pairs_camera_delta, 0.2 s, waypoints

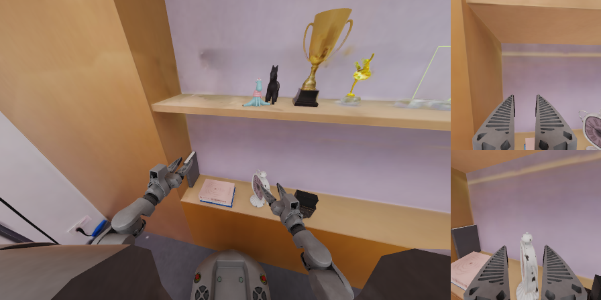R 249 205 710, -13 -43 89, 99 -8 11, 90. L -211 58 670, 27 -51 82, 96 14 -23, 54. Base. Camera 859, -1 -83 -55

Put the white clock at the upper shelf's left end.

R: position x=+0 y=+0 z=+0 grip=-1 | L: position x=+0 y=+0 z=+0 rotation rx=-0.1 ry=+0.0 rz=+0.0 grip=+2 | base forward=+9 left=-4 turn_left=+0.8
